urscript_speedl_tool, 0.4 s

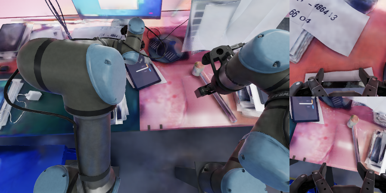R 242 494 253, 9 96 26, 94 -17 29, 79. L -93 731 653, -16 92 35, 91 0 41, 88. Camera 750, -1 91 42, 100 2 0

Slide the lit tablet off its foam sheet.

speedl(in_tool([-0.136, -0.210, 0.181, -0.43, -0.16, -0.77]), a=5) # right
rq_move(63) # right
speedl(in_tool([-0.054, 0.001, -0.009, 0.01, -0.03, 0.01]), a=5) # left
rq_move(0) # left
